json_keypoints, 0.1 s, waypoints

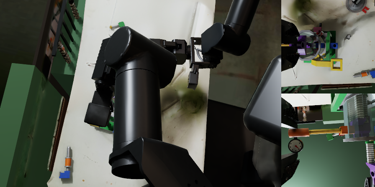R 423 -216 188, 97 24 -2, 4 -5 100, 52. L 426 -31 305, 0 -6 -100, 100 0 0, 5. Camera 304 198 1105, 8 -29 -96, -97 -26 0
{"right": {"points": [306.7, -245.0, 190.7, 421.9, -214.5, 152.0, 424.6, -218.4, 223.7]}, "left": {"points": [425.5, -23.5, 425.2, 438.2, -30.5, 305.5, 413.2, -30.6, 305.4]}}

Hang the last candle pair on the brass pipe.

{"right": {"points": [306.4, -245.0, 190.5, 421.8, -214.9, 158.8, 424.0, -218.1, 216.7]}, "left": {"points": [423.9, -24.9, 421.2, 435.0, -31.7, 301.4, 415.0, -31.7, 301.3]}}
